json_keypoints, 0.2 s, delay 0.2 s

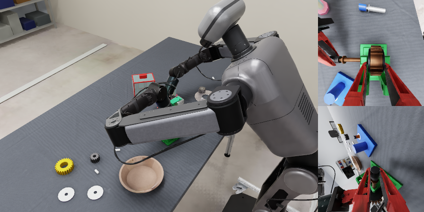R 401 -37 66, -3 79 -61, -19 -61 -77, 19. L 300 11 93, -12 -40 -91, -96 29 0, 34. Camera -140 808 906, 42 -66 -63, -84 -54 0
{"right": {"points": [405.1, -131.3, 140.2, 405.2, -24.8, 81.6, 397.6, -48.7, 51.3]}, "left": {"points": [314.3, 59.1, 201.7, 273.8, 18.7, 92.9, 325.2, 2.9, 92.9]}}

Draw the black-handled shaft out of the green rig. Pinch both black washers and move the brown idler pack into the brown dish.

{"right": {"points": [427.8, -142.2, 142.3, 425.5, -41.7, 75.9, 421.5, -53.9, 60.6]}, "left": {"points": [314.4, 59.1, 201.7, 290.0, 13.7, 92.9, 309.1, 7.8, 92.9]}}
